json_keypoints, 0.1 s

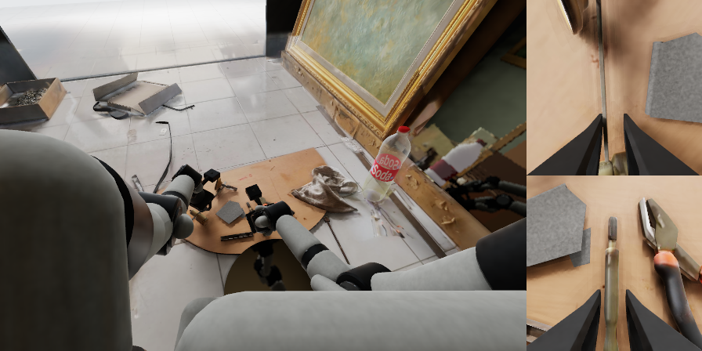R 534 80 23, 51 25 -83, 45 -89 1, 25. L 581 266 34, 24 -15 -96, -53 -85 0, 21. Base. Camera 64 61 731, 69 0 -72, 0 -100 0
{"right": {"points": [473.7, 50.4, 122.4, 524.3, 100.3, 23.2, 544.5, 60.4, 23.5]}, "left": {"points": [552.5, 284.9, 149.3, 570.1, 249.1, 34.3, 592.0, 283.7, 34.1]}, "base": [0.0, 0.0, 0.000]}

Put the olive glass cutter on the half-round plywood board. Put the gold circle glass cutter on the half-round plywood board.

{"right": {"points": [474.3, 50.5, 123.1, 524.7, 100.7, 23.8, 545.3, 59.7, 24.2]}, "left": {"points": [552.2, 286.1, 149.4, 569.7, 250.2, 34.4, 591.9, 285.3, 34.3]}}
